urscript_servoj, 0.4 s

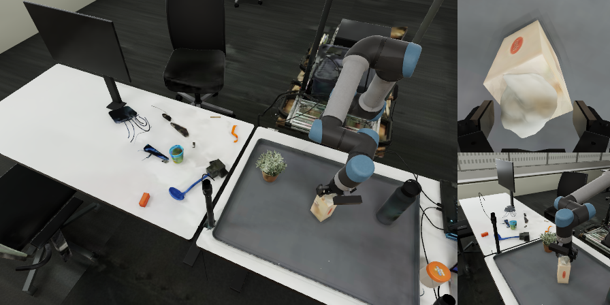R joints -184 -65 85 -97 -98 -29, 597 64 166, -23 -12 -97, 44 -90 0, 66. Camera 1311 -62 1138, -59 -26 -77, -41 91 0
servoj([-3.2040, -1.1265, 1.4800, -1.6913, -1.7029, -0.5008])
rq_move(56)

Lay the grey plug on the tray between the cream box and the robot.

servoj([-3.3436, -1.2246, 1.5005, -1.6873, -1.6890, -0.6473])
